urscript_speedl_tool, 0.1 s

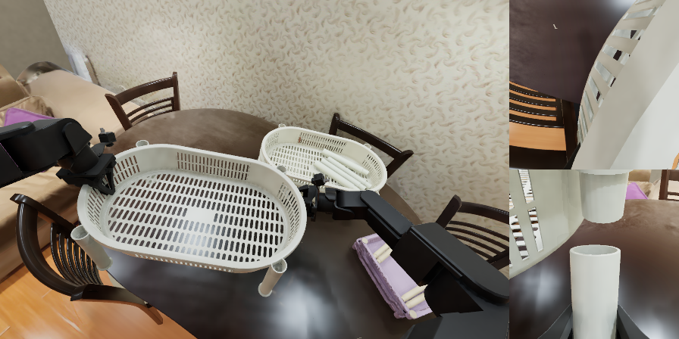R 173 548 424, -94 25 24, 25 1 97, 26. L -289 486 354, 25 97 -1, 96 -25 -10, 11. Camera 776, 10 71 69, 99 -14 0

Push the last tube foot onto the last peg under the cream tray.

speedl(in_tool([0.000, 0.000, 0.000, 0.00, 0.00, 0.00]), a=5) # right
rq_move(255) # right
speedl(in_tool([0.000, 0.008, 0.004, 0.00, 0.00, 0.00]), a=5) # left
rq_move(255) # left
